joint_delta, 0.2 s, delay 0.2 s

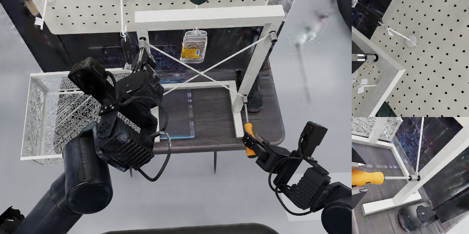R joints 1 -63 46 -112 -92 -10 -15, 409 -218 146, 76 38 -53, 1 -82 -57, 28. L joints -15 21 -37 -129 63 12 61, 500 49 413, 97 -12 -22, 2 -83 56, 0. Camera 137 0 925, 41 -1 -91, -3 -100 0

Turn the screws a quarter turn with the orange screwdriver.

R522510477564371506695472
